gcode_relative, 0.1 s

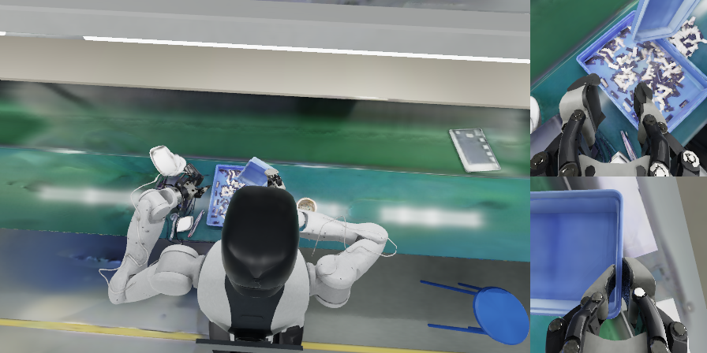R 429 -21 277, 88 47 6, 12 -35 93, 6. L 359 262 248, 60 -52 -61, -67 -75 -1, 35. Camera 16 -23 1234, 37 2 -93, 7 -100 1

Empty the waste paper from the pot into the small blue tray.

T1 G91 G1 X8.9 Y-16.9 Z-9.2 A2.8 B4.6 C-1.5 S0.0
T2 G91 G1 X0.5 Y-25.8 Z-5.7 A0.2 B0.1 C-2.7 S34.3
